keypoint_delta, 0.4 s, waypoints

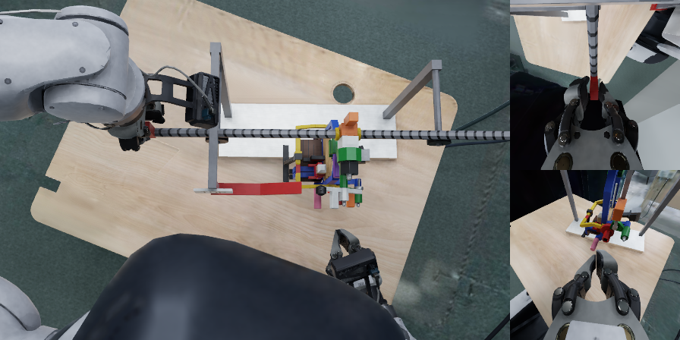R 151 921 29, -31 32 90, 95 0 33, 0. L -165 720 178, 0 100 0, -1 0 -100, 15. Camera 1092, 0 99 16, 100 0 0

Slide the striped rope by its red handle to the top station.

R500500500500500500500500500 L472501500499500515499500484
